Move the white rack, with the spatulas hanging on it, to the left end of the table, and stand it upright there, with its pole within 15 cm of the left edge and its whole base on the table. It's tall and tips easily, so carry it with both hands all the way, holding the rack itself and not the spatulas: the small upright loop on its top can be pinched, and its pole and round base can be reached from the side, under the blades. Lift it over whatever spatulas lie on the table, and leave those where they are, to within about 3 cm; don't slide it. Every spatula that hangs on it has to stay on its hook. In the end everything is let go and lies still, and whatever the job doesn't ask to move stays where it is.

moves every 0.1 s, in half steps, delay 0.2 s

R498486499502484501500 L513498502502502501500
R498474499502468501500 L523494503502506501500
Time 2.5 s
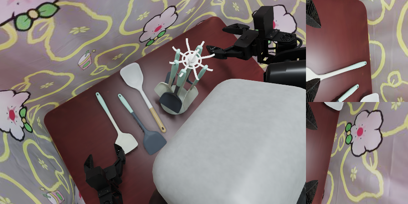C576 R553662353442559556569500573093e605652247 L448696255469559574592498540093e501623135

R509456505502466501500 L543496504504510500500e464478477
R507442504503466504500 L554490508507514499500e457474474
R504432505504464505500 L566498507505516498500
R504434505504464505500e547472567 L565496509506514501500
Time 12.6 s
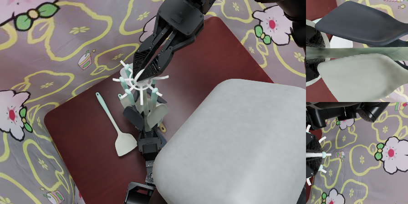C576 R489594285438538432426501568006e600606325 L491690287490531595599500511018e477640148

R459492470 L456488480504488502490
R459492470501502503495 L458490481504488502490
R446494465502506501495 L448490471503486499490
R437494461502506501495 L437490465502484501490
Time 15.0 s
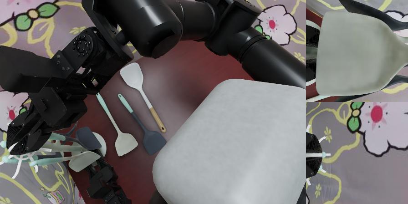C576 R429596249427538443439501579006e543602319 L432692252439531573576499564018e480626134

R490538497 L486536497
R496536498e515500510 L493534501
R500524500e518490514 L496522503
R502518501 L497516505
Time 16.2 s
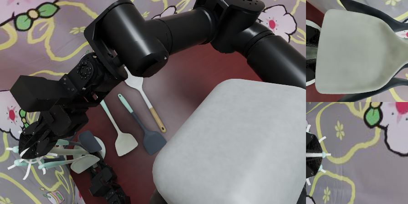C576 R426611247427538443439500579006e546602321 L429706250436531571574500567018e483634140

R499506502 L498504504
R499506502e504490506
R500506500e502488505
R501506503
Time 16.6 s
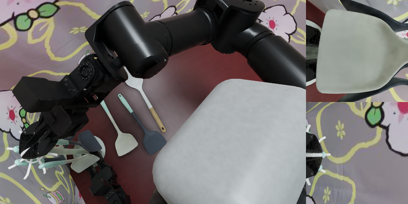C576 R425611247426537443439500579006e546603321 L428707250436530571574499567018e484635141

R501504503
R501504503
R501504503
R501504503
R501504503
R501504503
R501504503
R500504500
R500504500
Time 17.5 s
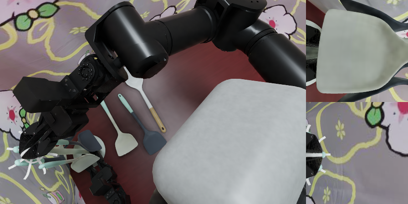C576 R425611247426537443439500579006e547601321 L428707251436529571574500567018e484635142

R500504500
R500504500
R500504500
hold
R500504500501502498531 L500502500500500500529
R500504500501502498531 L500502500500500500529
R502494496497498501525 L500500500500500500524
R500486496496498503510 L500496500500500500510
R497488496 L500496500
R497488496 L499494502
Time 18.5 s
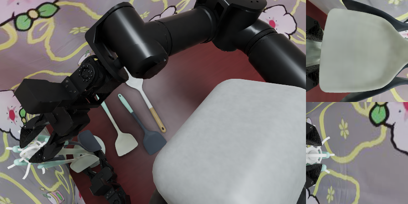C576 R426613248427539444440500580035e547601321 L428708250436530571574500567044e484635142

R497488496 L500496500
R497488496 L500496500
R503476499 L511490488
R508464502 L522484475
R520452515 L536480460
R531448523 L544476453
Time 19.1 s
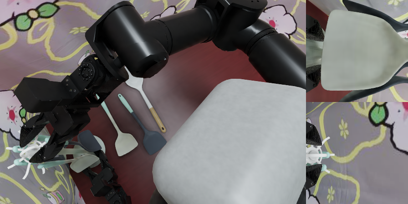C576 R426613248427539444440501580036e547601322 L430707249436530571574500567045e485634140

R527456518 L538482461
R526462515 L537482463
R530468516 L536480465
R528470521 L536484465
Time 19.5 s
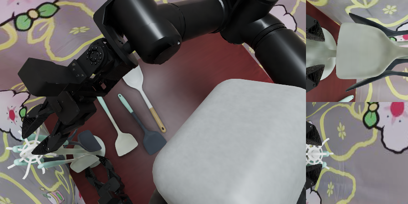C576 R432606253427539445440500580036e552598325 L437704241436530571574500567045e488628135

R521476511 L524486474
R517480506 L519488481
R515480506 L517488484
R513480505 L517490484
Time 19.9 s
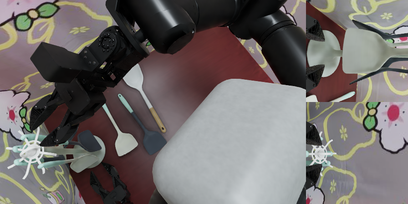C576 R437604257426539445440500580036e557597327 L443701234436530571574500567045e490623132

R512482504 L514490487
R511484501 L512492490
R508484502 L511492492
R507484499 L510492494
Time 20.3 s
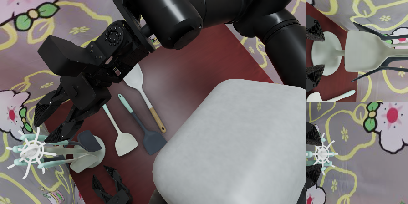C576 R439603259426539445440500580036e560596328 L445700231436530571574500567045e491620131

R507484499 L509492491
R509484500 L509492491
R505486498 L507494495
R502486496 L503496499
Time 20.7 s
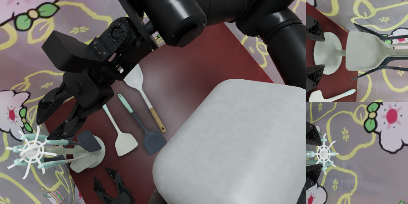C576 R441602260426539445440500580036e561596328 L447699230436530571574500567045e492619130

R501486494 L502496501
R501486494 L502496501
R501486494 L500496500
R500490496 L500496500
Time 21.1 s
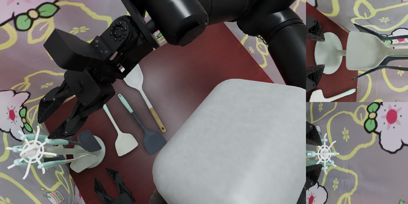C576 R441602260426539445440500580036e562596328 L447699229436530571574500567045e492619130

R500494496 L502496501
L502496501
L500496500
L500496500
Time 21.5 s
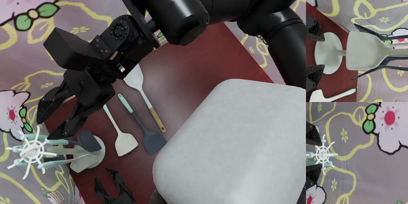C576 R441601260426538444440500580036e562596329 L447699229436530571574500567045e492619130

L502496501
L502496501
L500496500
L500496500
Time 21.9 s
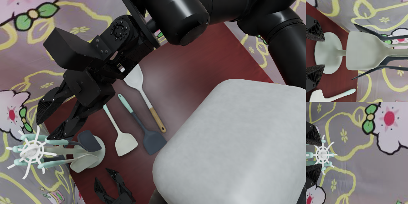C576 R441601260426538444440500580036e562596329 L447699229436530571574500567045e492619130

L500496500
L502496501
L502496501
hold
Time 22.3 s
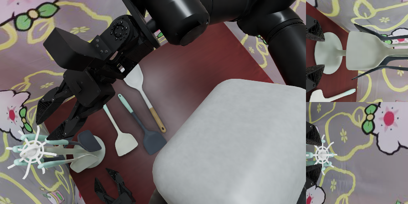C576 R441600259426538444440500580036e562596329 L447699229436530571574500567045e492619130

hold
hold
hold
hold
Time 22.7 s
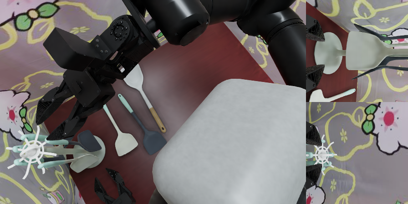C576 R441600259426538444440500580036e562596329 L448699229436530571574500567045e492619130

done
